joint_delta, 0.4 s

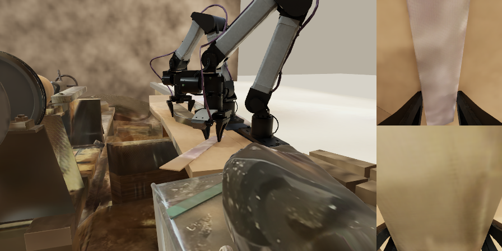R joints -54 101 52 -45 -3 36, 161 -348 20, -1 9 -100, -100 0 1, 78. L joints -30 72 27 -47 -2 -80, 130 75 30, -1 4 -100, 76 -65 -3, 37. Camera 356 782 263, -19 -95 -25, -98 20 -1

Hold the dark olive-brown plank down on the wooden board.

R492485575394498490460 L497469542418501497463
